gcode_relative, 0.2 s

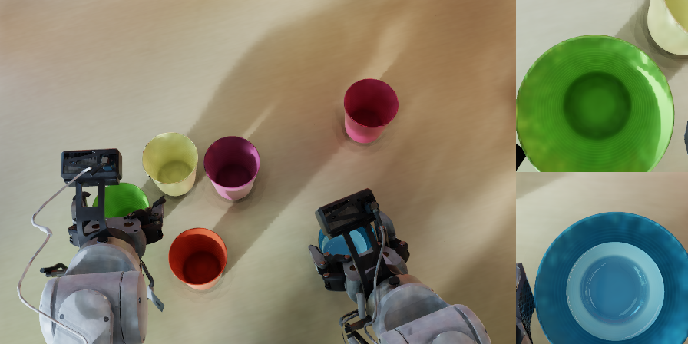R 405 -201 76, 76 8 -64, 11 -99 0, 90. L 530 69 81, 68 -16 -71, -22 -98 0, 90. Camera 179 -12 1037, 34 -10 -94, -29 -96 0

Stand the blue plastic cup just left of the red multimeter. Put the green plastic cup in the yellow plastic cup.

T1 G91 G1 X0.3 Y0.4 Z1.0 A-0.1 B-0.2 C0.4 S64.7
T2 G91 G1 X0.1 Y-0.1 Z0.6 A0.0 B0.1 C-0.1 S64.4
